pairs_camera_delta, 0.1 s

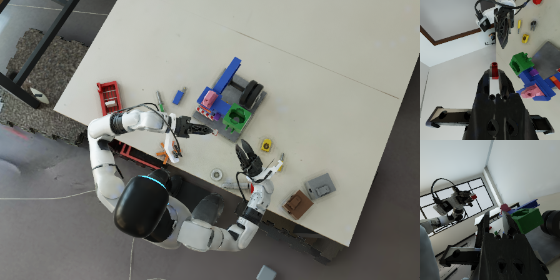R 97 15 1214, -47 -83 -29, 59 -54 60, 26. L -5 -27 1143, 94 14 32, -33 0 95, 16. Camera 1398, 0 -23 -97

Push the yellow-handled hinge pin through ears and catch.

R: position x=+39 y=+14 z=+43 rotation rx=-16.0 ry=+9.8 rz=+9.1 grip=+1 | L: position x=+5 y=+2 z=+27 rotation rx=+19.1 ry=-9.7 rz=+4.1 grip=-16
